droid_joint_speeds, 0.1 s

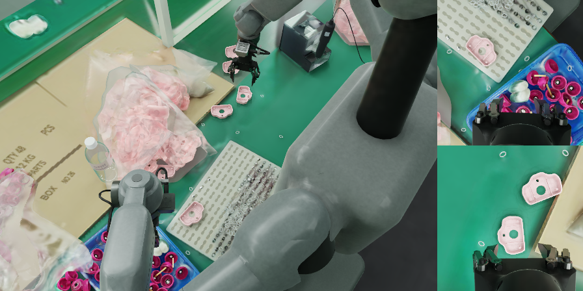R joints 49 60 -139 79 40 8 -35, 501 -340 73, 1 0 -100, 91 42 1, 74. L joints -3 -15 60 -120 21 1 72, 313 308 133, 0 0 -100, -70 71 0, 58. Camera -13 417 1108, 33 -39 -86, -77 -64 0

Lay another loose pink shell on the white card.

[-0.03, 0.02, -0.02, 0.02, -0.11, 0.12, 0.02, 0.17, 0.00, 0.00, 0.00, 0.00, 0.00, 0.00, 0.00, 0.34]
